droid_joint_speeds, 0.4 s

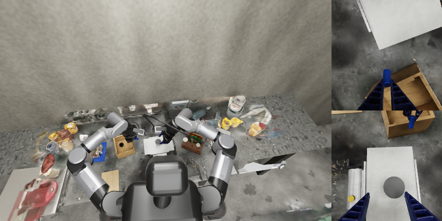R joints -91 -51 61 -85 68 -73 47, 415 8 175, -5 57 -82, 99 11 1, 57. L joints -89 69 -67 -89 -79 -76 -28, 460 185 139, 13 -25 -96, -96 23 -19, 13. Camera -106 -21 1155, 62 -2 -78, -5 -100 -1

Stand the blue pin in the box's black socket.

[-0.30, 0.14, 0.29, 0.16, -0.01, -0.06, 0.08, 0.44, -0.05, 0.09, -0.18, -0.16, -0.31, -0.08, 0.13, 1.00]
